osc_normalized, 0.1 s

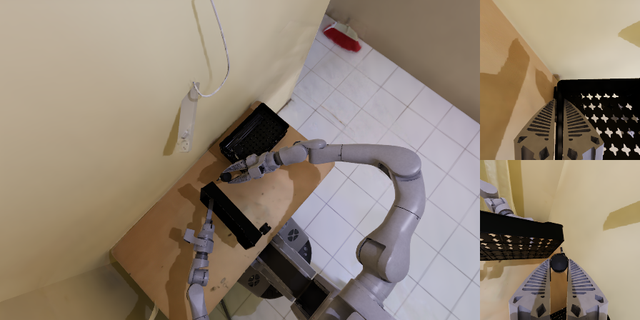R 565 -126 272, 46 71 -53, 88 -31 35, 42. L 559 14 123, 58 -77 -27, 0 -33 94, 18. Camera 400 -34 1366, 16 -16 -97, -72 -69 -1

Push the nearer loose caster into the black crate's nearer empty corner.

[0.007, 0.008, 0.012, 0.000, 0.000, 0.000, 0.67, 0.000, 0.000, 0.000, 0.000, 0.000, 0.000, 1.00]
